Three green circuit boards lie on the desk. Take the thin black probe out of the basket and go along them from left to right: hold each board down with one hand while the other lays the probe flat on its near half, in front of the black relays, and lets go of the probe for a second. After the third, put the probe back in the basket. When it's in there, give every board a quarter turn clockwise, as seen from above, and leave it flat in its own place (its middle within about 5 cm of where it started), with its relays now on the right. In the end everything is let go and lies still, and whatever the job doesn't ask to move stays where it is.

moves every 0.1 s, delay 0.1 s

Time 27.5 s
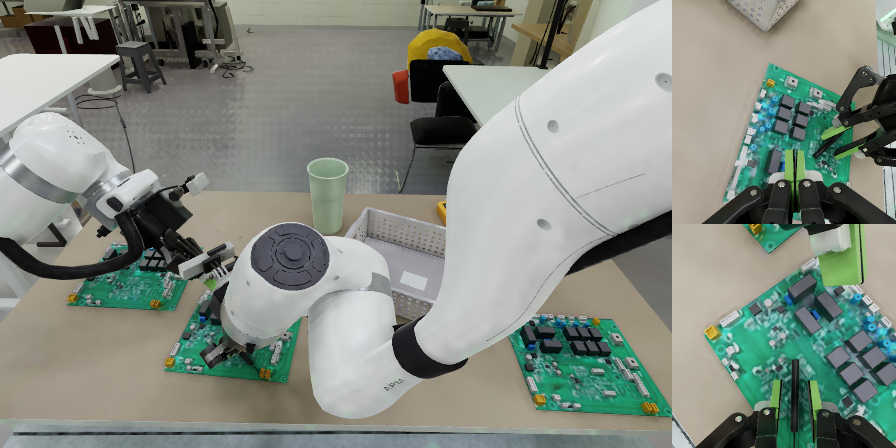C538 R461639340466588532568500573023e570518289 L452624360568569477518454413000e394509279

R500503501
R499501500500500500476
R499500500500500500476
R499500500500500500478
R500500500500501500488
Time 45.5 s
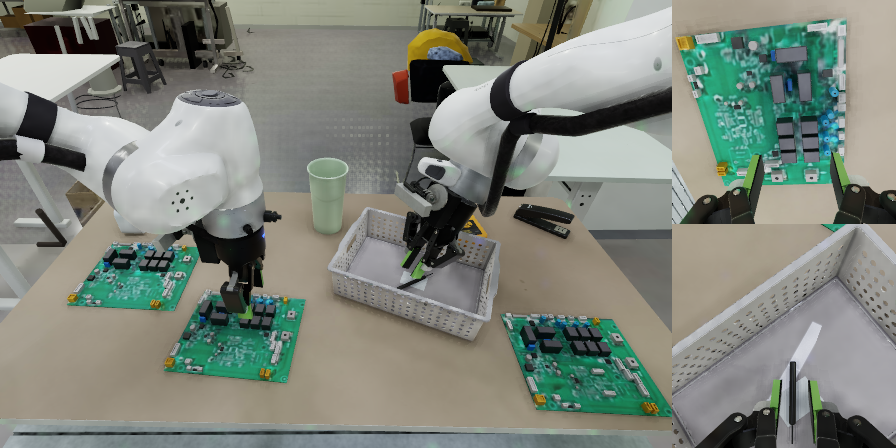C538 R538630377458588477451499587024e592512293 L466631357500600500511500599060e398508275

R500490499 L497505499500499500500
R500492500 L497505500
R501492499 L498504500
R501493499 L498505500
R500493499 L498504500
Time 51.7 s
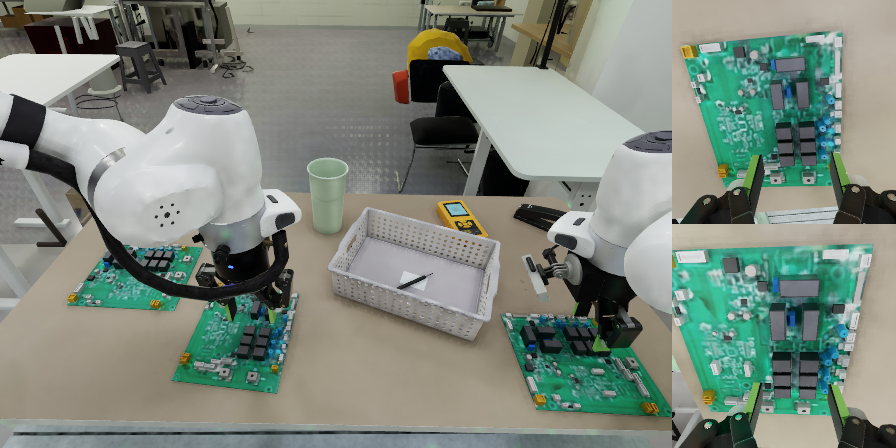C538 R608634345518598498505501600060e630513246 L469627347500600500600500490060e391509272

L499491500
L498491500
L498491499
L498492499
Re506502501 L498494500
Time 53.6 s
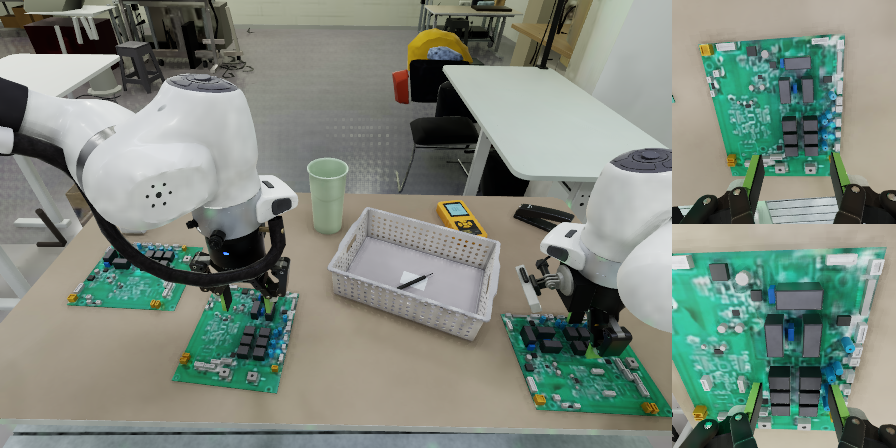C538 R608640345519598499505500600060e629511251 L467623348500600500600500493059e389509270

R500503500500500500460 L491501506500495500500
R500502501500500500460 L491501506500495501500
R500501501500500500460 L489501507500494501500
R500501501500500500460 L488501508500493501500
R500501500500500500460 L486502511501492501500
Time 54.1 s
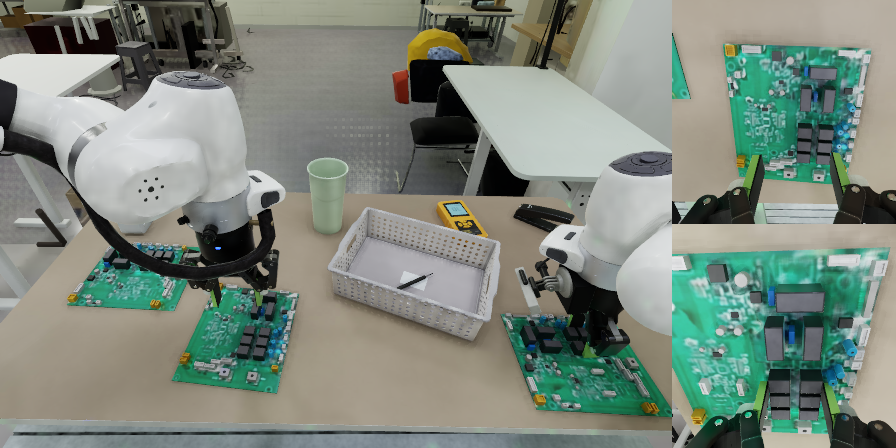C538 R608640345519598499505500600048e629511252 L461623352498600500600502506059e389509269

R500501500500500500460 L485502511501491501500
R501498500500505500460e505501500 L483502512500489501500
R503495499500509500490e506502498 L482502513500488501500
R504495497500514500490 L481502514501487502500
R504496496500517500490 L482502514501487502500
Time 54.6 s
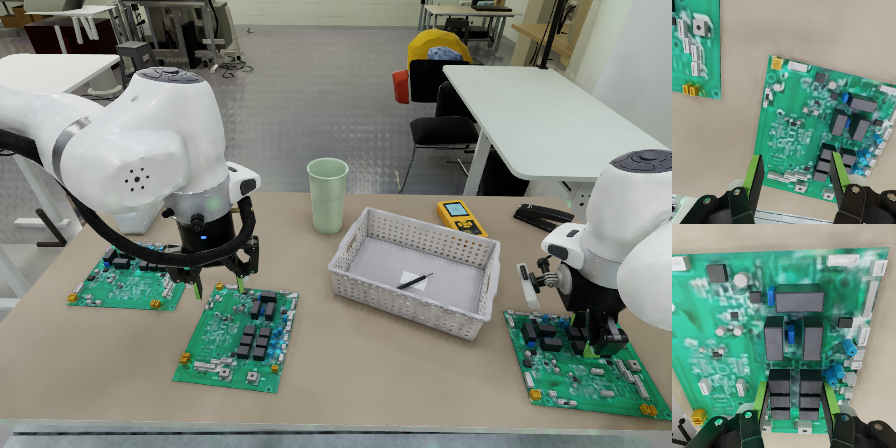C538 R609639345519598497517500598048e630511252 L452624357496600500597503526059e389509269

R504498495500519501490 L481502514501487502500
R504498496500519500490 L481502515500486502500
R503498495500518500490 L481502514501486502500
R502498495500518500490 L481502514501486502500
R502497495500519500490 L481502514501485502500
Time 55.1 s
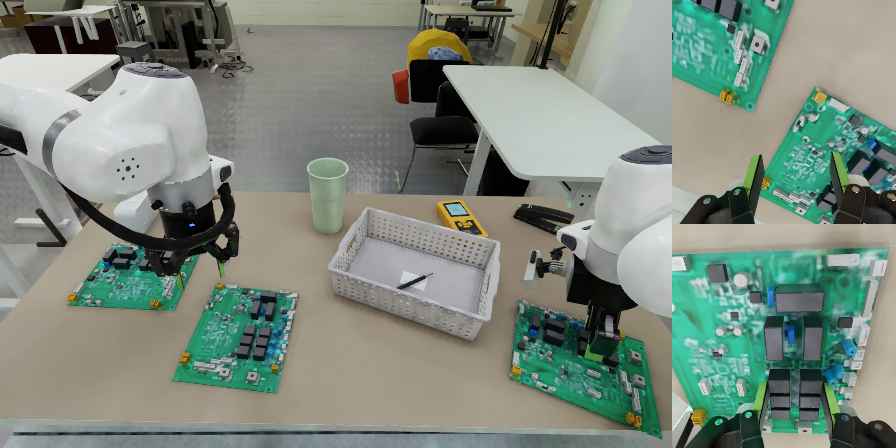C538 R611640342516598491550500586048e628511252 L442624364493600500586506550059e392509270

R503497495500519500490 L481502515501485502500
R502498494499518500490 L481502515502486502500
R501498494500518500490 L481502514502486502500
R501498494500518500490 L481502514502485502500
R500497494500518500490 L481503515501485502500
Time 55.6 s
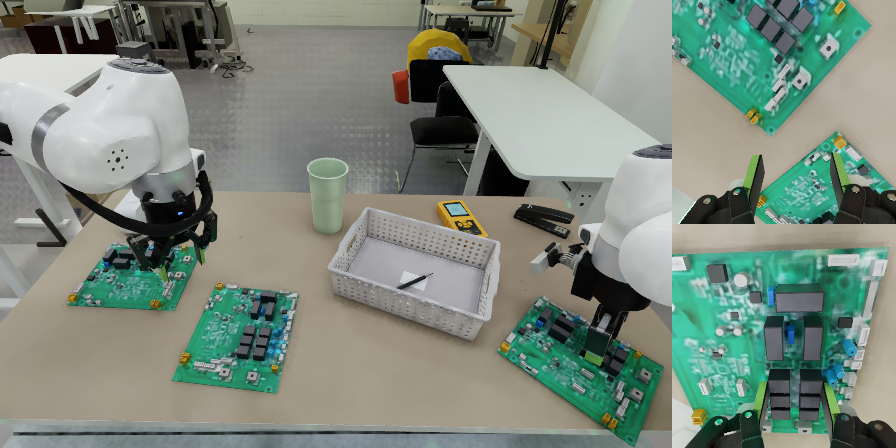C538 R612640339512598486577500564048e627510251 L431625371489599500569507573059e394508271

R500498493500519500490 L482503516502486502500
R499497493500519500490 L481503515502486501500
R499497493500518500490 L481503515502486501500
R499497493500518500490 L481503515502486502500
R498498493500519500490 L481503515502487502500
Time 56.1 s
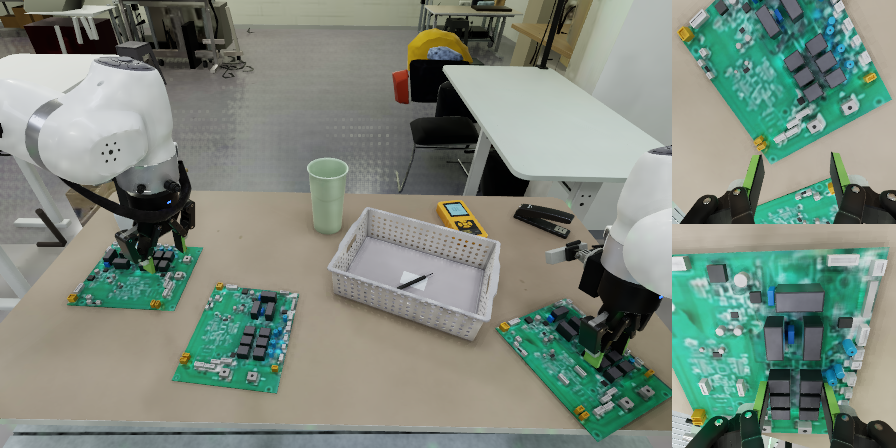C538 R612639336507598482594499533048e625511249 L421626378486599500546506588059e397508275

R497498492500519501490 L482504515503487502500
R497497493501518501490 L481504514503487501500
R497497493501518500490 L482505514502488502500
R497500494500515500490 L484505513502489502500
R497502496500511500490 L485505514502490501500
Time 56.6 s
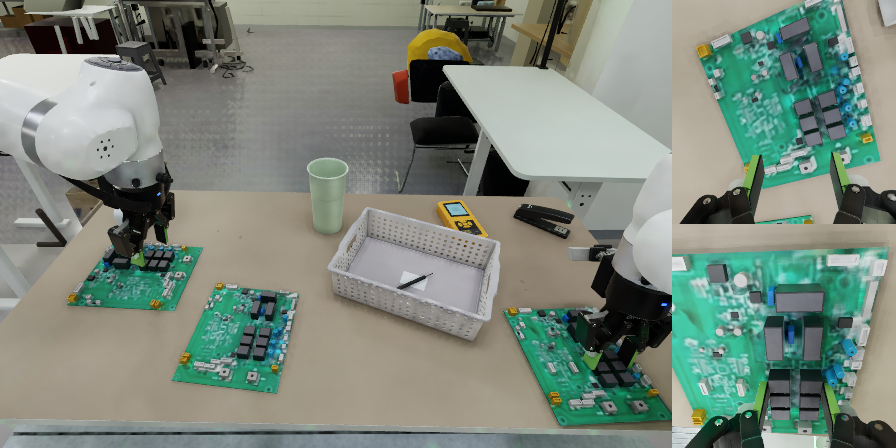C538 R611640333500598481600500500048e624511245 L412628385483599501524504597059e399509279

R498502499500505500490 L486505511502492501500
R499502500 L487505510501493501500
R499502500500501500514 L490506509501494501500
R499502500500501500512 L491506509501494500500
R499502500500501500512 L493507507501495500500
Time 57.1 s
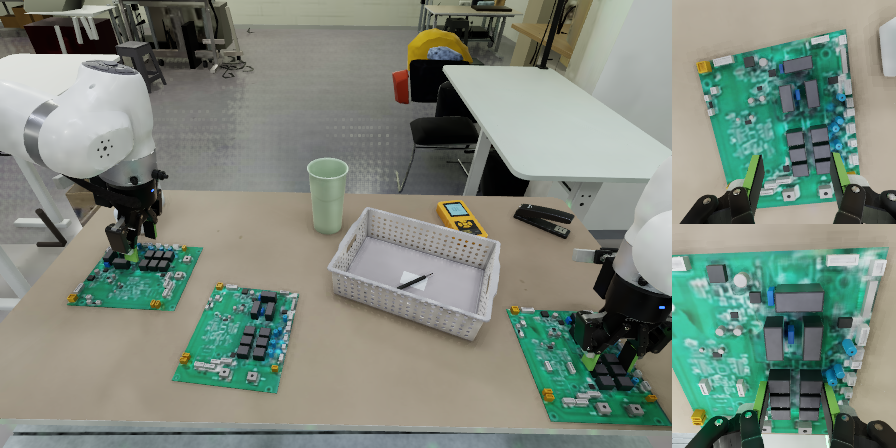C538 R611640333500598481600499495052e624512245 L405630389481598501511502599059e402509284

R499501499500500501507 L495506505501496500500
R499486499 L498506504501497500500
R500474499 L498506504501498500500
R500479498 L499504502
R500484498 L500503501
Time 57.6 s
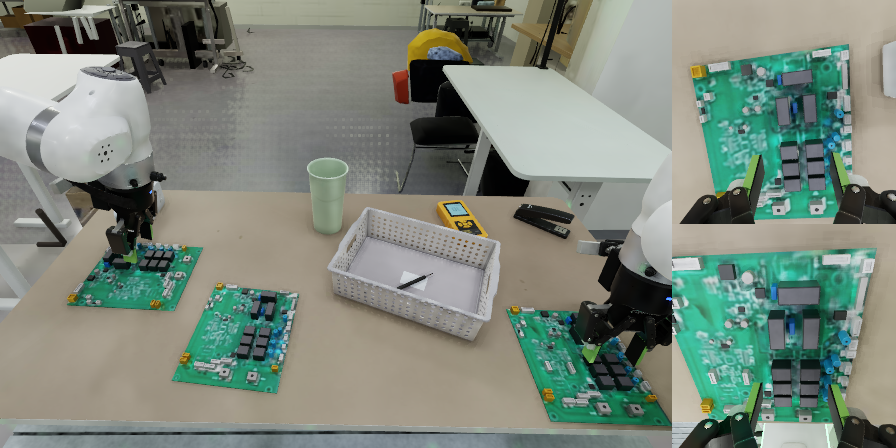C538 R611633333499598481600501495059e625513241 L403632391481598501506500600059e403510286

R499487499
R500481500
R500484498
R500489498 L501502501
R499490499
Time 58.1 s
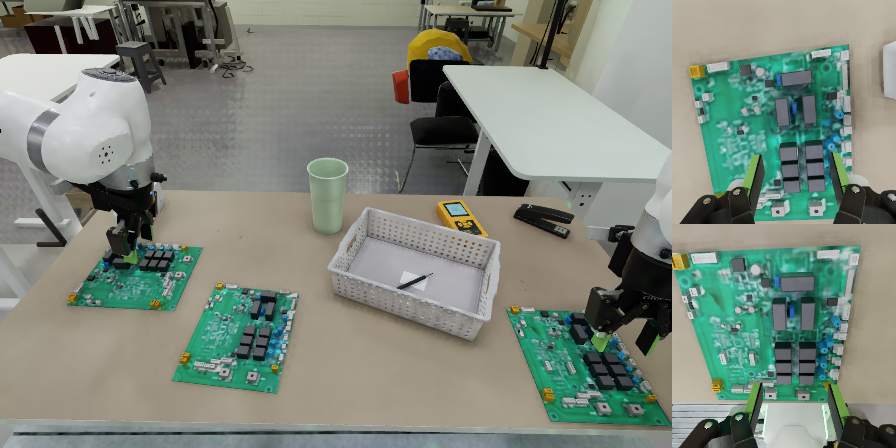C538 R611627333499598481600500495059e626515236 L403633391481598501506500600059e403510286

R499491499
R500492499
R500492499 L500500501500499500500
R500492499e506504495
R499494498e506504496
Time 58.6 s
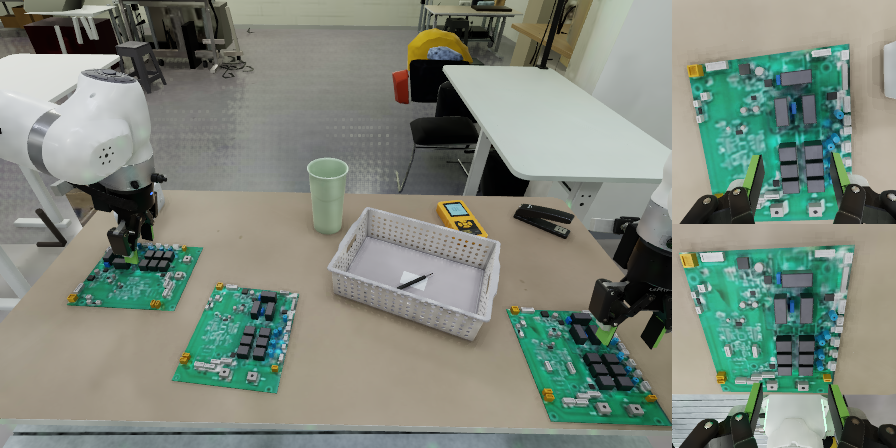C538 R611623333499598481600500495059e626516234 L403633391481598501505500600059e403510286

R499498499
hold
hold
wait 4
L501509501
L503517503
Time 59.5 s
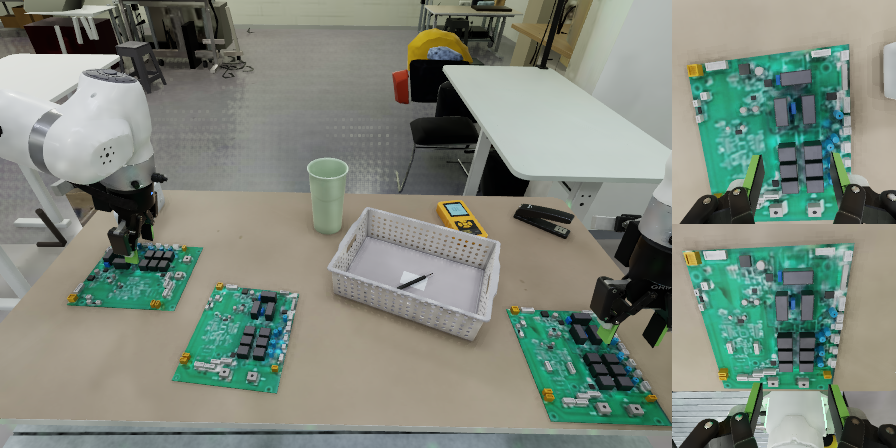C538 R611623333499598481600500495059e627517233 L403633391481598501505500600059e404510288

L503519503
L501514502
L500506500
L499504500
L500503501501500500460
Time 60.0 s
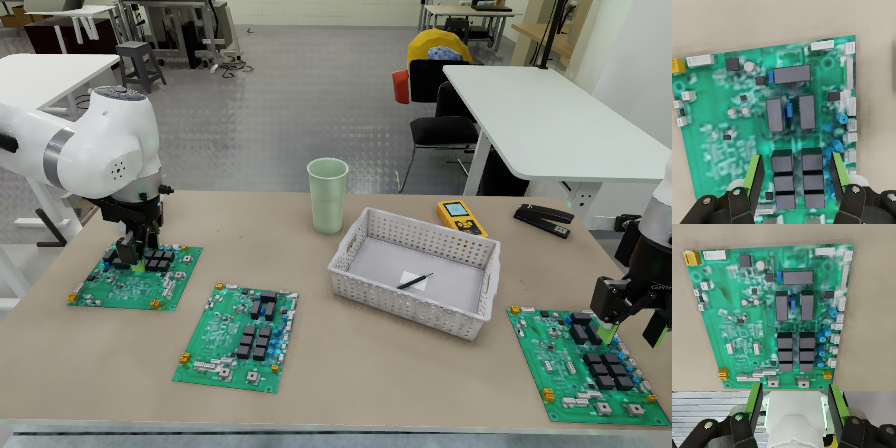C538 R611623333499598481600500495059e627517233 L404640392481598501505500600059e406511291

L500502501501500500460
L499501500500500500460
L499501500500501500460
L499501500500501500460
L499501500500501500460
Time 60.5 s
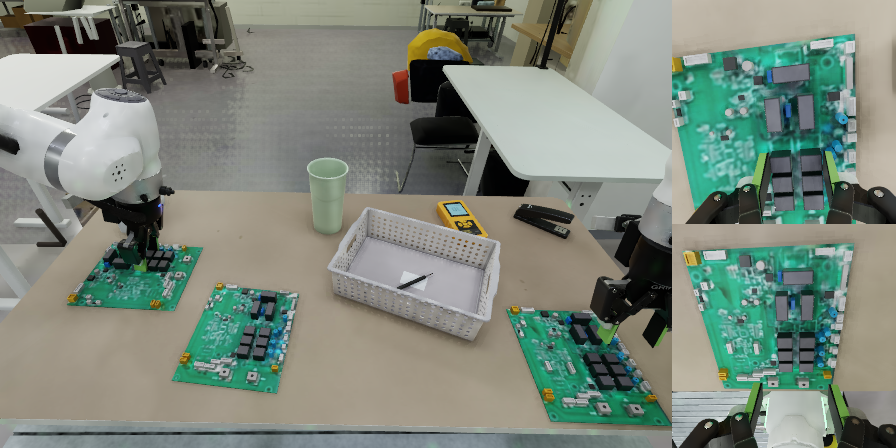C538 R611623333499598481600500495059e627517233 L404640392481598501505500600047e406511291

L500498498500504500490
L502495495500509500490
L504495492500515500490
L505496492501518499490
L504498492501518499490
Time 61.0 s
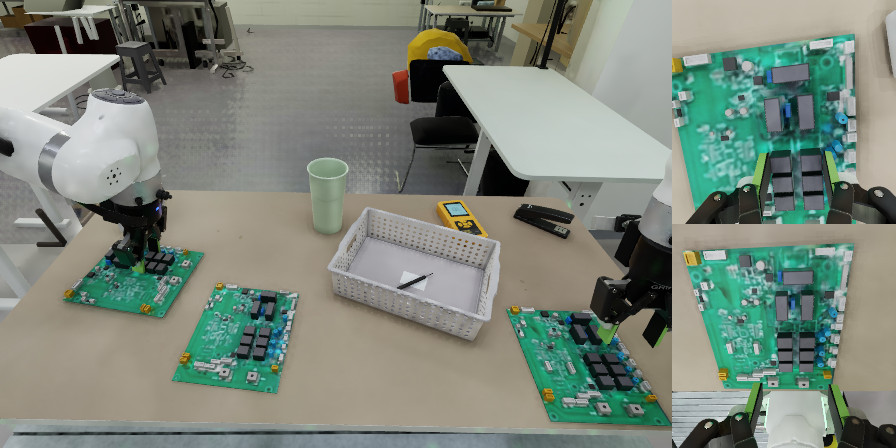C538 R611623333499598481600500495059e627517233 L406639390481598504525501597047e404510288

L504498491501518500490
L504497492501519500490
L505497493501519500490
L504498495500519499490
L504498497500519500490
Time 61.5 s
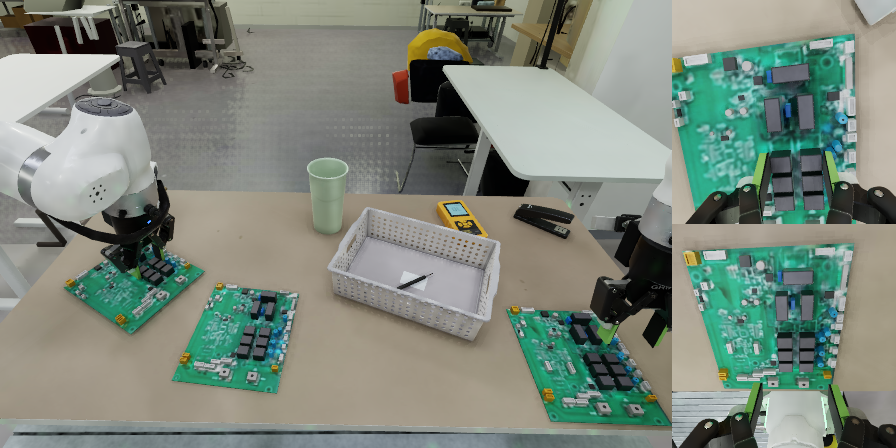C538 R611623333499598481600500495059e627517233 L408639385484598510557501582047e401509282

L504497499501518500490
L504498499501518500490
L503498500501519499490
L503498500500519499490
L504498499500519499490
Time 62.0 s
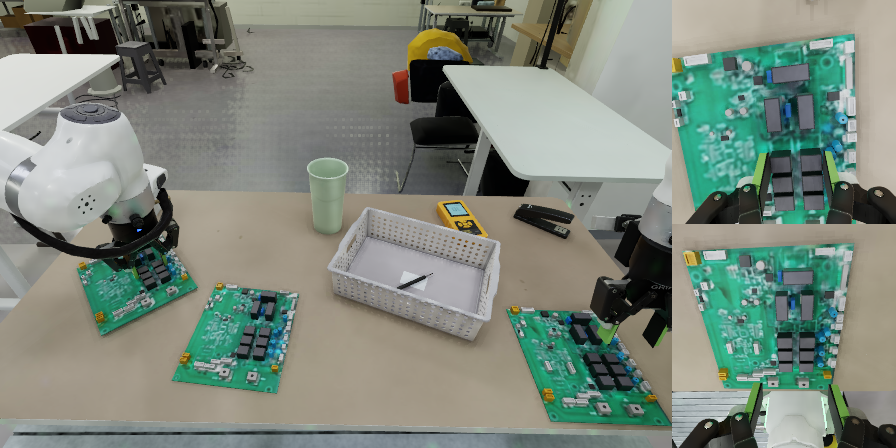C538 R611623333499598481600500495059e627517233 L409639385488598515582501557047e398509280

L504498499500519499490
L503498500501518499490
L503498499501518499490
L503498498500519499490
L502498498500519499490
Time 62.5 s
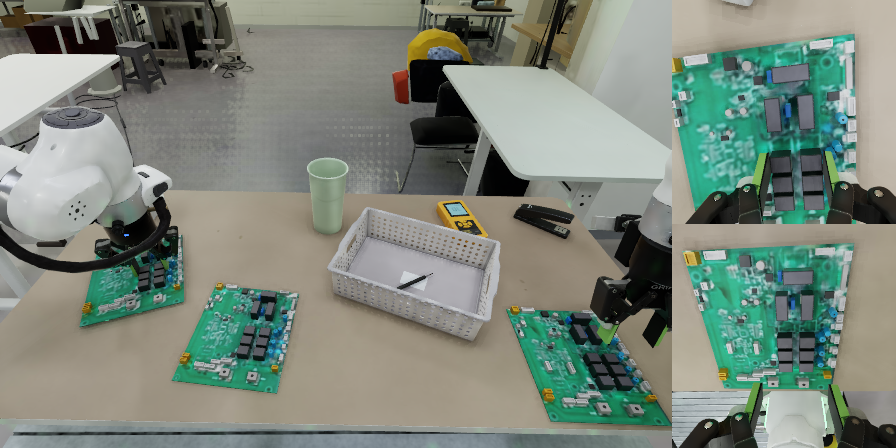C538 R611623333499598481600500495059e627517233 L410639384494598518597501525047e396509278

L501497497500519499490
L502498496501519499490
L502500496500515499490
L501502498501511499490
L502502500500506499490
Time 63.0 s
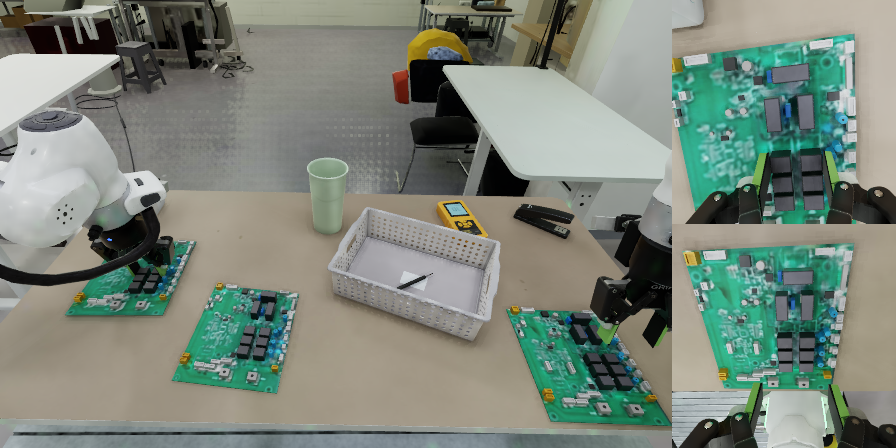C538 R611623333499598481600500495059e627517233 L410640382500598519600501495047e393509276

L502501501
L501501501500500499514
L502501501500500500512
L502501501500500500512
L501500501500500500506
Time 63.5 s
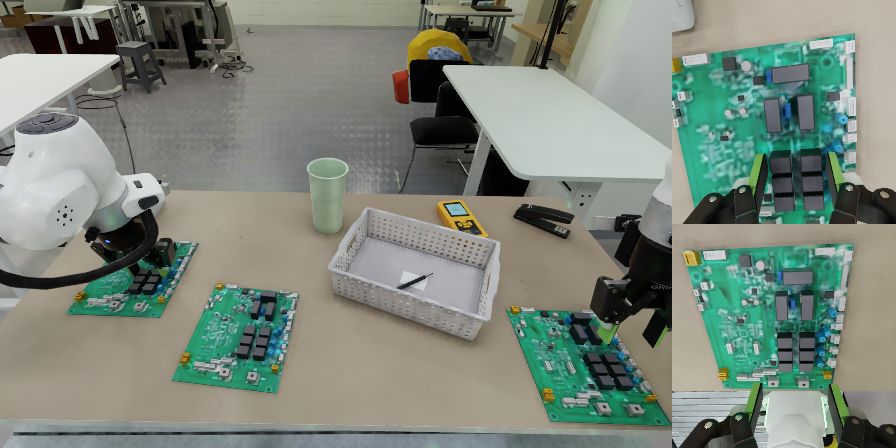C538 R611623333499598481600500495059e627517233 L410641382501598518600500494059e392509275

L501487501
L501475500
L500455498
L498444498
L499464498
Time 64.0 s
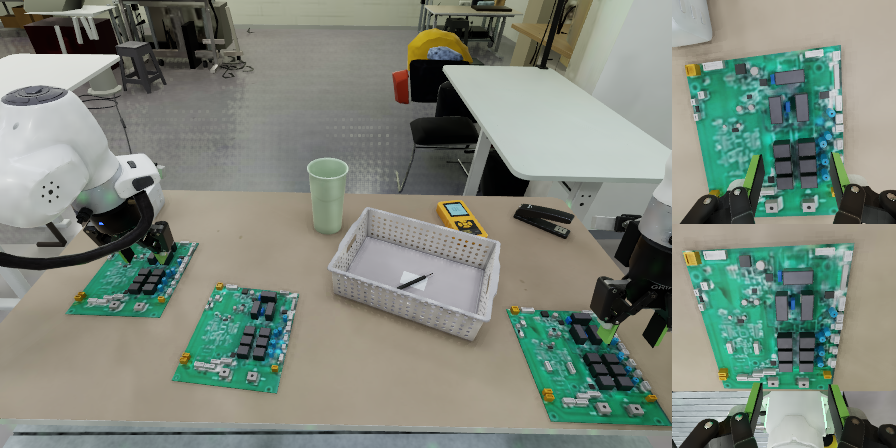C538 R611623333499598481600500495059e627517233 L411625383502598519600499494059e389509269

L499490498
L501508500
L501502502
L500497500
hold
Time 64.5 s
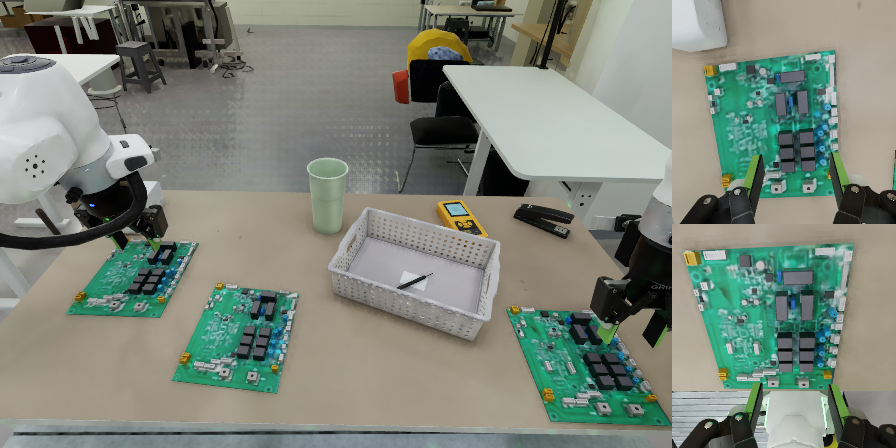C538 R611623333499598481600500495059e627517233 L410622383501598519600500494059e386510265

hold
hold
hold
hold
hold
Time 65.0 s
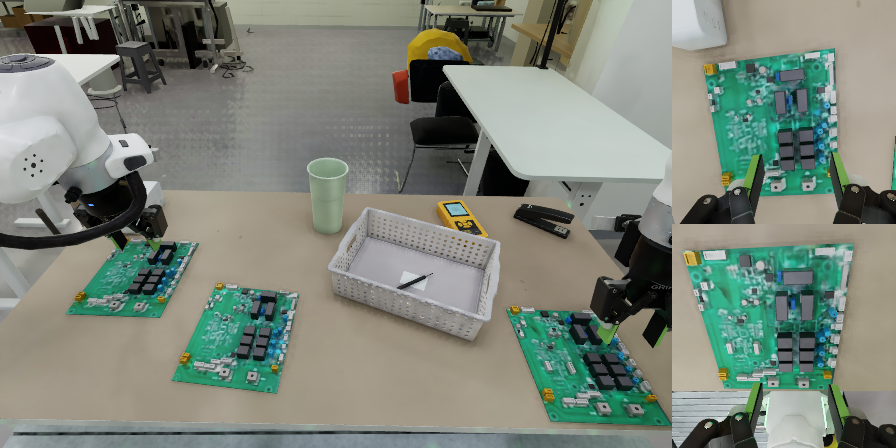C538 R611623333499598481600500495059e627517233 L411622382501598519600500494059e386510264

hold
hold
hold
hold
hold
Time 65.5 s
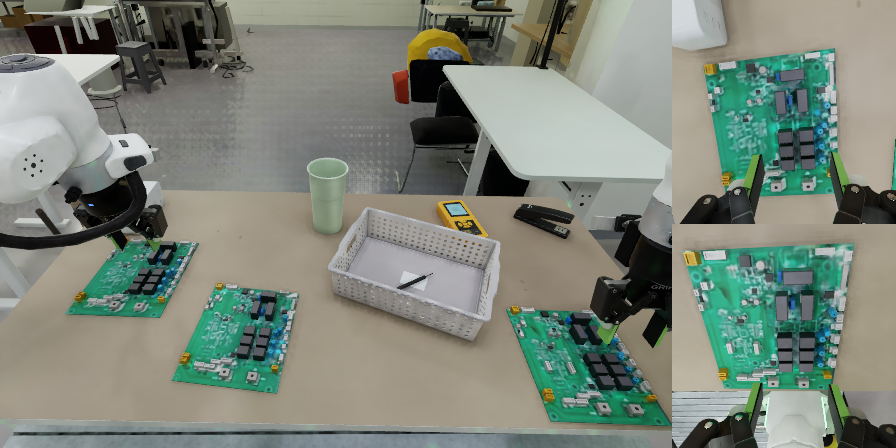C538 R611623333499598481600500495059e627517233 L411622382501598519600500494059e386510264

hold
hold
hold
hold
hold
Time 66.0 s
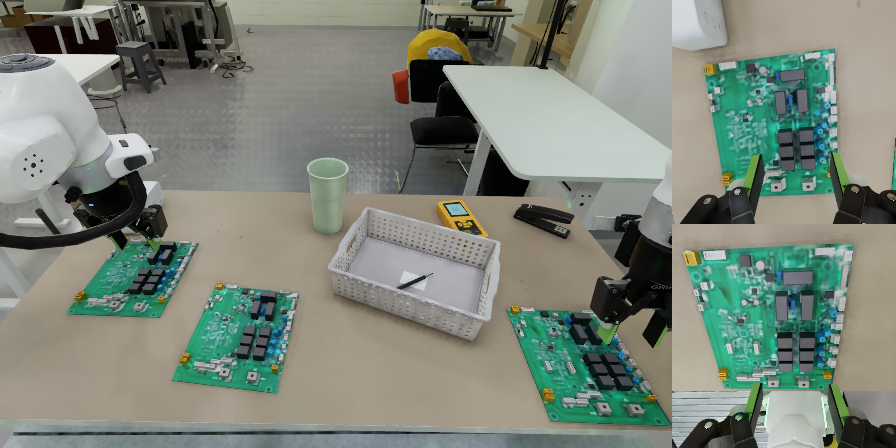C538 R611623333499598481600500495059e627517233 L411622382501598519600500494059e386510264

done
